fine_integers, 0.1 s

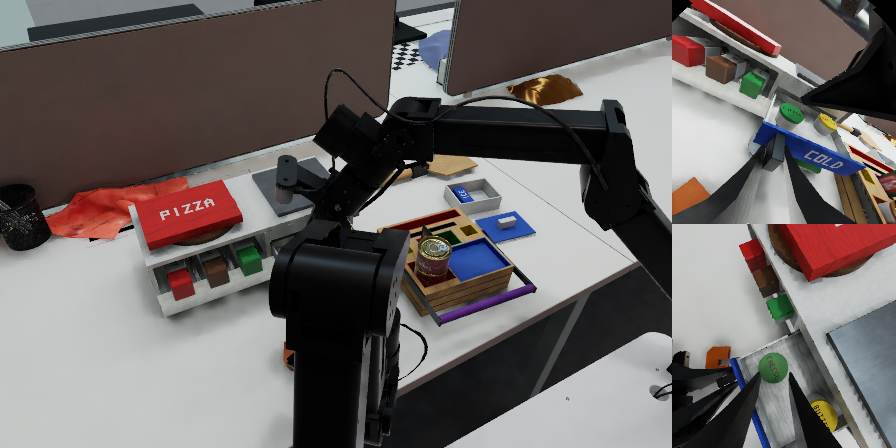R 405 131 123, 24 52 -82, 90 -43 0, 31. L 338 154 68, 98 0 -19, 8 -90 43, 19. Camera -113 349 631, 68 -35 -65, -45 -89 0
40469,13082,12264,-23058,-14549,-7202,3105,33847,15402,6771,21629,5043,17895,1923

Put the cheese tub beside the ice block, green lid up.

40275,13854,12245,-23095,-14473,-7197,3114,33952,15446,6966,21512,5132,17917,0
